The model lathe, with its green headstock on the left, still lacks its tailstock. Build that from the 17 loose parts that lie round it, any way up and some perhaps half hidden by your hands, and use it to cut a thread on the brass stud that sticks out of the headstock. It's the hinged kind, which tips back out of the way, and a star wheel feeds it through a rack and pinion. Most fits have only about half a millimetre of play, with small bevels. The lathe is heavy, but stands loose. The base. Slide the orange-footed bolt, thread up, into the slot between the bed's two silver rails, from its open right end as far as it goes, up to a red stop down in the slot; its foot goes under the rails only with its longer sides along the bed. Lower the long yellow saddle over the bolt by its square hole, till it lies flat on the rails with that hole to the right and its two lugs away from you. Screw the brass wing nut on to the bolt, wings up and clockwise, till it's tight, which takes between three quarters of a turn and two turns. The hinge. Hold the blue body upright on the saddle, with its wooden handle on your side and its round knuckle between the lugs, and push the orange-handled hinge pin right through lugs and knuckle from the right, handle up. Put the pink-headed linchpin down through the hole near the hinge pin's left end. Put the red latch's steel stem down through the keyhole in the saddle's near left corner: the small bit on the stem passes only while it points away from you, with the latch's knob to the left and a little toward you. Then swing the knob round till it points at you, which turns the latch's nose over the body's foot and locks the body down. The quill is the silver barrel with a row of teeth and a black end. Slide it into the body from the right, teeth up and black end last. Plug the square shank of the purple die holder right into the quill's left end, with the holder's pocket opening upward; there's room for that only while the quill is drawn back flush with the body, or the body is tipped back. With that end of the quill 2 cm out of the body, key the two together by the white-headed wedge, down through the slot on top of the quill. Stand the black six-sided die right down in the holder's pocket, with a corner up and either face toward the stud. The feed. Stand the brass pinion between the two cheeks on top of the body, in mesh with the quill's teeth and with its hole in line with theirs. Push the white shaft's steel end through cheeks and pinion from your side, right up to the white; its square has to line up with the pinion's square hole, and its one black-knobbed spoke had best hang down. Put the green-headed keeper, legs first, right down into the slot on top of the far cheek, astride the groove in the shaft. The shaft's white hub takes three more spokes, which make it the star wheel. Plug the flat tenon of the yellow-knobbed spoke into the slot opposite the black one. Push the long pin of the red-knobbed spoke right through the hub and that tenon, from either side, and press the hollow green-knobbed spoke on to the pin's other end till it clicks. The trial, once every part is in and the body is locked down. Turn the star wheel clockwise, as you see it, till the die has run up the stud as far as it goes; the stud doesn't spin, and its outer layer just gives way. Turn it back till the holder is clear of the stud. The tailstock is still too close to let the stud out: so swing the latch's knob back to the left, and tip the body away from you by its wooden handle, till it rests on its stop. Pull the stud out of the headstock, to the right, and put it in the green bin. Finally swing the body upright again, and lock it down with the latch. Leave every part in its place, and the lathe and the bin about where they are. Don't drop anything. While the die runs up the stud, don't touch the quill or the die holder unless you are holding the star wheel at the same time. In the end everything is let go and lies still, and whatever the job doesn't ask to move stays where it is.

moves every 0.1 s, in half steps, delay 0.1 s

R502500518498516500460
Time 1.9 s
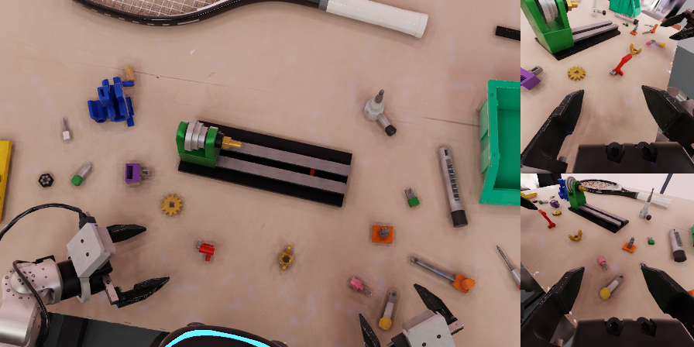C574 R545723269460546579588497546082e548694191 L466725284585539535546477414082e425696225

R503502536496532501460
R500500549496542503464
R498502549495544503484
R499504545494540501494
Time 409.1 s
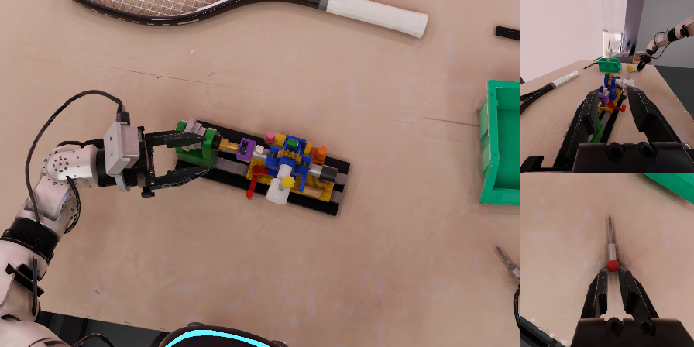C574 R596734274479589540588500547014e572672233 L484699312599497515515498401038e427689263

R496502499
R498502498
R498502498
hold
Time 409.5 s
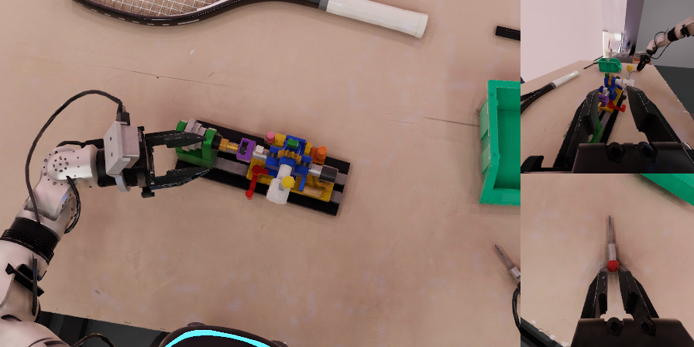C574 R596734274479589540589500546014e572672233 L484699312599497515515498401038e427689263

hold
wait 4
R500492498 L513496495499504515500
R502480498 L524492489500508531500
R502460498 L535494481498514541500
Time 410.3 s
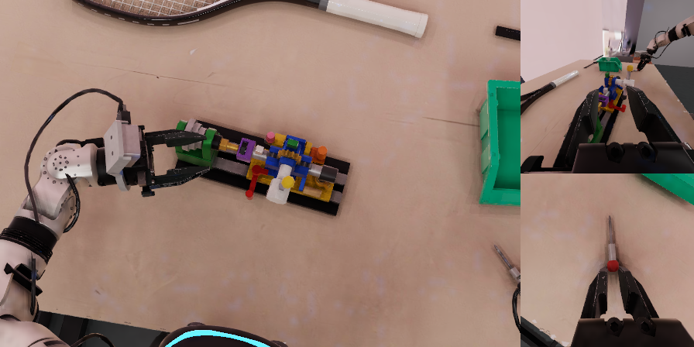C574 R596734274478589539588501547014e572671233 L485698312599501514514499401038e427687264

R508440500 L536498478497514544500
R486438511509494496490 L534500479497512546500
R455450521514484497490 L533500479497510546500
R431464532516476499490 L527502480498508541500
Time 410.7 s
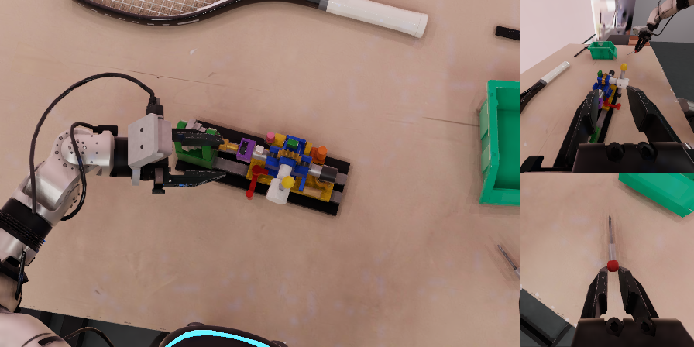C574 R592726273476589539587501549014e573665230 L492695309596528505505502400038e426678268

R422472540520474498490 L521504484497508537500
R425476542520474498490 L516504489497506533500
R425474542522474498490 L516502491498506531500
R423474544522474496490 L518504488498506531500
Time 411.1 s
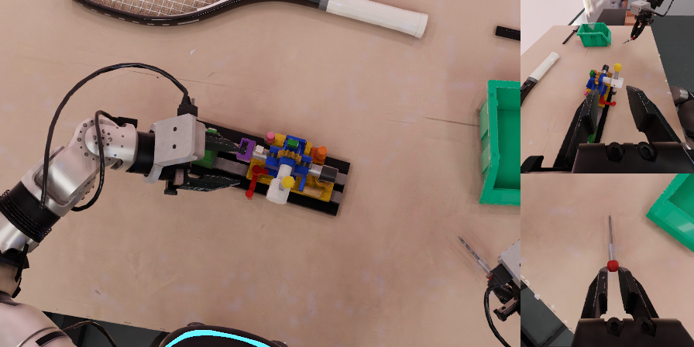C574 R580725277469586542580499560014e573660227 L495694307589545501500502400038e427673272

R425472542522474496490 L518502488498506531500
R425472542522474496490 L516502491498504533500
R427472541522474496490 L516502491498504533500
R425472544524474497490 L515502491498504533500
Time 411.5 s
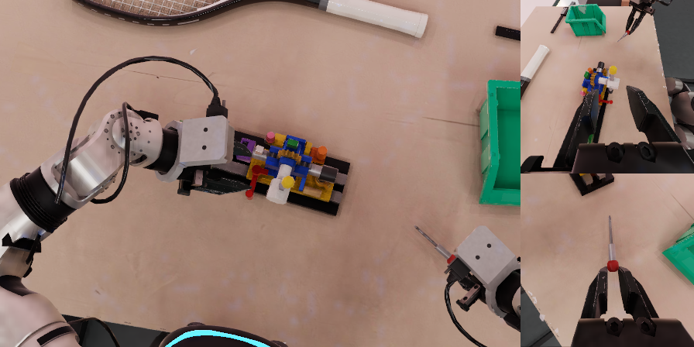C574 R565723283462581544569493572014e573660227 L500693304579561497495501400038e433668277

R423474544524472497490 L515502491498504533500
R419474543522472498490 L515502493498504533500
R421472542522472498490 L515502495498504531500
R421472542522474498490 L504504501500500520500
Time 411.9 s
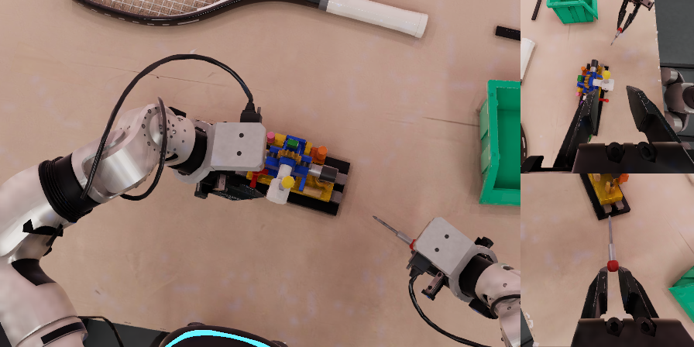C574 R552722288455577545558487581014e573661230 L504692301566574492489499401038e439664281

R423472542524474497490 L497504507500498510500
R431472540524476497490e498524519 L496502509
R449474533520482498490e498520513 L500498508
R460470533520486498490 L502496508
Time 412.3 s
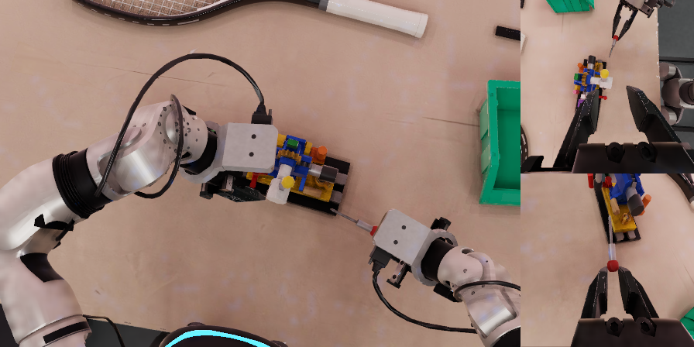C574 R541721292449574544548482586014e573664233 L503693301563577491489498401038e441662282

R466468531518488496490 L502496508
R465472527516488497490 L501496506
R471474526516490497490 L501498504
R476476523516490497490
